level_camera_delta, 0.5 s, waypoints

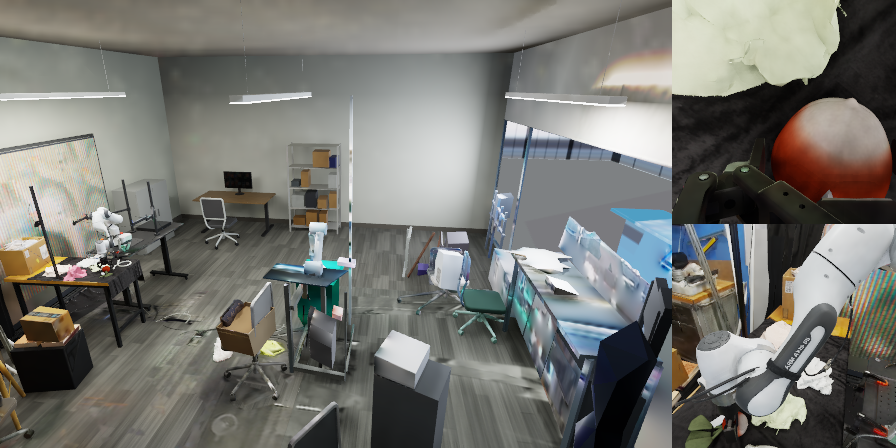R -2614 1939 3805, -1 100 1, 90 0 43, 88. Camera 1968, 0 34 94, 100 0 0

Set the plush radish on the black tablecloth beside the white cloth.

R501500499499502500496
